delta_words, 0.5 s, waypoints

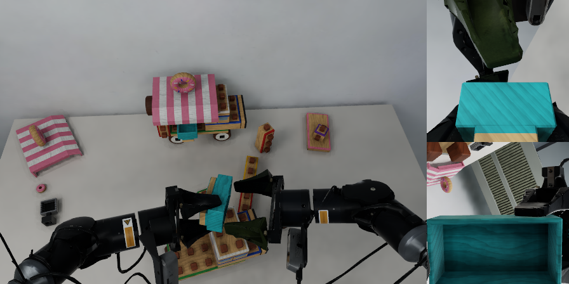R 44 552 214, -95 29 11, -22 -38 -90, 98. L -1 547 200, 95 16 27, -5 93 -37, 52. Camera 800, 0 84 54, 100 0 0

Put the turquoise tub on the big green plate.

R right 2 down 3 away 5 ccw 2 tipleft 1 open 1 L tipaway 0 close 40
